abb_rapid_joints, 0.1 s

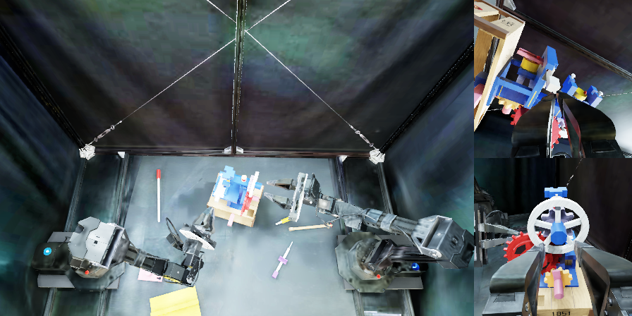R joints -39 -17 59 -31 -48 22, 179 -109 252, 28 96 1, 96 -28 0, 31. L joints -13 20 33 92 88 97, 132 74 175, 96 -28 -1, 15 48 87, 0. Camera -214 21 1231, 45 -3 -89, 0 -100 3
T_ROB_R: MoveAbsJ [-39.3,-17.3,59.2,-30.7,-47.6,22.4], vmax, fine, tool0;
T_ROB_R: g_MoveTo 31.2;
T_ROB_L: MoveAbsJ [-13.2,19.9,33.4,91.8,88.1,97.2], vmax, fine, tool0;
T_ROB_L: g_MoveTo 0.0;

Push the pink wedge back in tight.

T_ROB_R: g_MoveTo 32.4;
T_ROB_L: MoveAbsJ [-16.2,20.1,33.0,90.6,89.2,97.1], vmax, fine, tool0;
